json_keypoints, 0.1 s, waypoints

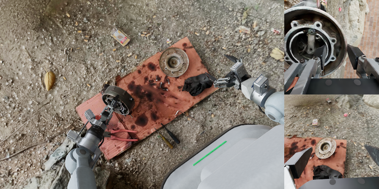R 308 -220 255, 82 10 -56, 12 -99 1, 101. L 430 172 161, 41 -84 -35, 15 -32 94, 40. Camera 281 149 1283, 9 -7 -99, -58 -81 0
{"right": {"points": [209.1, -231.6, 322.5, 300.0, -159.7, 254.3, 315.2, -280.1, 255.6]}, "left": {"points": [379.7, 273.1, 202.4, 433.8, 162.7, 188.7, 425.2, 181.6, 132.7]}}

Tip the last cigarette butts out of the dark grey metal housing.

{"left": {"points": [376.5, 275.9, 198.1, 424.8, 170.3, 166.0, 421.9, 176.6, 147.2]}}
